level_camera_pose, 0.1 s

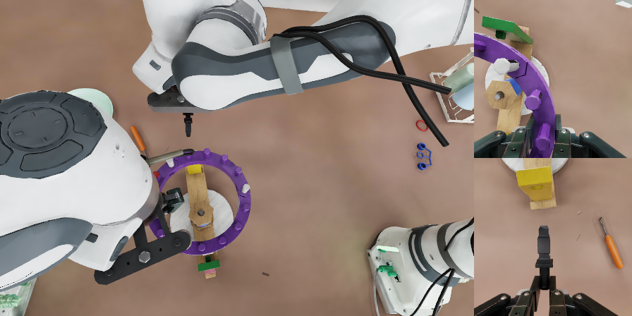R -70 540 358, -2 100 3, -100 -2 -8, 16. L -113 502 80, 0 100 0, -91 0 -40, 25. Camera 706, 10 92 39, 99 -10 0
R483635340498600503400498492016 L472625270500600500409500460025

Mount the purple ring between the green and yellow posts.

R482637333497600501403497478000 L472625270500600500409500460001
